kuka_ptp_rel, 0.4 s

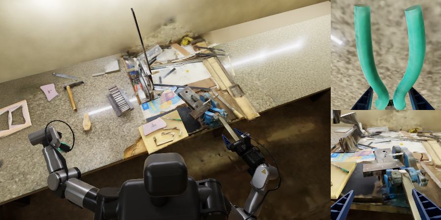R joints 16 -34 -57 -120 77 -68 45, 345 -416 203, 89 37 -26, 38 -92 2, 76. L joints -42 65 3 -48 -136 -83 55, 427 654 53, 23 25 -94, -87 49 -8, 43. Camera -106 -23 1255, 52 -3 -86, -7 -100 -1

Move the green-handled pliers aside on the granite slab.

L: PTP_REL {A1 6.82, A2 -0.28, A3 12.71, A4 5.27, A5 -5.77, A6 -1.33, A7 8.66}
L: GRIP(0.0)
